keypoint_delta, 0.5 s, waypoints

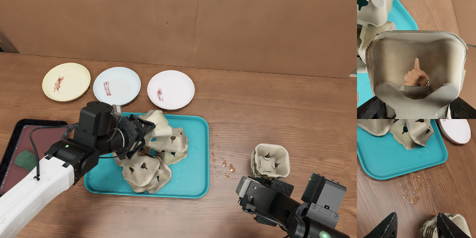R 191 643 156, -41 68 61, 39 -47 79, 37. L -75 655 306, 67 59 45, 47 -80 37, 59. Camera 847, 2 88 47, 100 -2 0

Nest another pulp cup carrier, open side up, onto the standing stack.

R458503486400407455408440474 L482511433535434436595381484
